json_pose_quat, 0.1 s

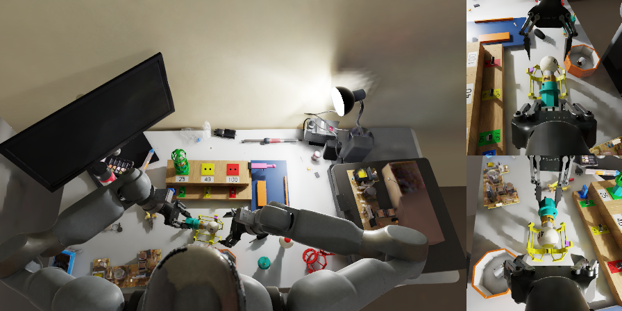R 295 -28 64, 12 56 -82, 98 -20 1, 90. L 316 84 79, -15 -51 -84, -98 21 5, 34. Camera -20 -39 1305, 44 -3 -90, -2 -100 2
{"right": {"position": [0.295, -0.028, 0.064], "rotation": [0.188, -0.737, -0.605, -0.235], "gripper": 0.090}, "left": {"position": [0.316, 0.084, 0.079], "rotation": [0.231, 0.608, -0.743, 0.156], "gripper": 0.034}}

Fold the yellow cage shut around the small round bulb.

{"right": {"position": [0.295, -0.029, 0.064], "rotation": [0.188, -0.738, -0.604, -0.235], "gripper": 0.092}, "left": {"position": [0.316, 0.086, 0.076], "rotation": [0.234, 0.611, -0.741, 0.152], "gripper": 0.000}}
